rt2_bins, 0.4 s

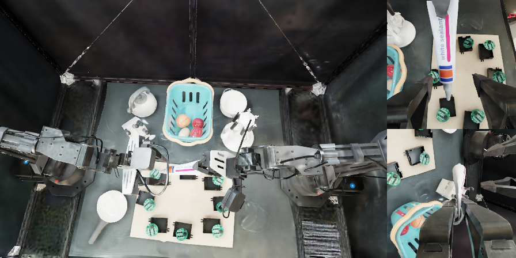R -25 -31 313, -2 74 -67, 3 67 74, 5. L -35 68 301, 0 -73 -68, -100 0 0, 50. Camera -149 -20 959, 34 1 -94, 4 -100 1

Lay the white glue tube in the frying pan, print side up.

0 128 128 128 128 128 128 255 128 128 128 128 128 128 51
